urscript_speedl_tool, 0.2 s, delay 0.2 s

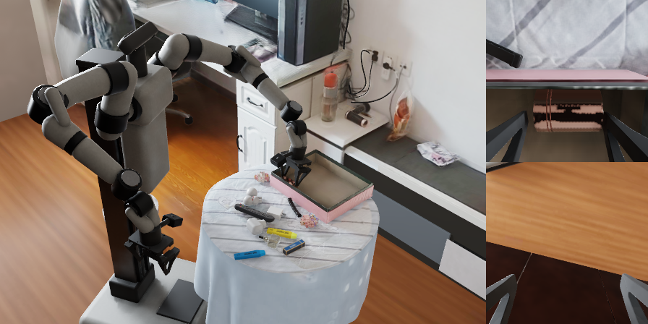R -238 1070 1084, -1 100 0, 84 1 -54, 89. L 172 1197 1642, -18 97 -16, -63 1 78, 67. Camera 1249, 0 56 83, 100 0 0

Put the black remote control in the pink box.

speedl(in_tool([0.000, 0.000, 0.000, 0.00, 0.00, 0.00]), a=5) # right
rq_move(2) # right
speedl(in_tool([0.095, -0.029, -0.056, -0.03, -0.06, 0.56]), a=5) # left
rq_move(64) # left
